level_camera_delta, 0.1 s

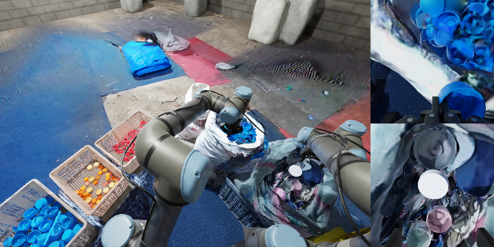R 701 805 432, 0 100 0, 88 0 -48, 87. L 265 752 588, 0 100 0, 97 0 -22, 4. Camera 1606, 1 74 67, 100 -1 0

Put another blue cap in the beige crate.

R500500500500500500501 L419501486500490500496
